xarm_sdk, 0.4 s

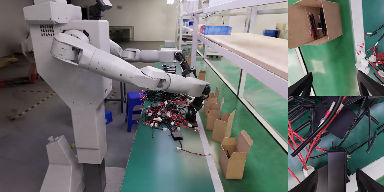R 663 138 73, -29 18 -94, 52 85 0, 53. L 693 434 233, 50 -12 -86, -84 18 -51, 64. Base. Head 0 54. Camera 465 -1195 685, -9 94 -34, 100 9 0
right.set_servo_cartesian([662.8, 137.8, 72.8, 179.8, -20.2, 148.7])
right.set_gripper_position(499)
left.set_servo_cartesian([692.7, 433.8, 233.4, -149.0, -0.5, -102.7])
left.set_gripper_position(606)
base.move(0.0, 0.0, 0.0)
head.move(0.0, 53.7)

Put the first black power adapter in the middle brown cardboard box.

right.set_servo_cartesian([660.8, 138.8, 70.7, 179.9, -20.3, 148.7])
right.set_gripper_position(511)
left.set_servo_cartesian([692.8, 433.6, 233.7, -149.1, -0.5, -102.7])
left.set_gripper_position(625)
